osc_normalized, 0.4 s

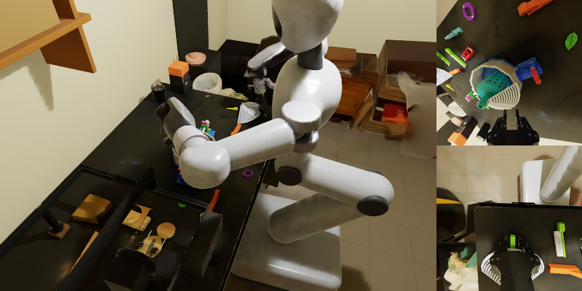R 166 -376 28, -25 1 -97, 5 100 -1, 29. L 475 84 136, 16 -39 -91, 46 84 -28, 24. Camera 44 879 976, 21 -69 -69, -96 -29 0

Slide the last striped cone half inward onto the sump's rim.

[-0.020, 0.000, -0.069, 0.000, 0.000, 0.000, 0.19, 0.000, 0.000, 0.000, 0.000, 0.000, 0.000, 0.29]
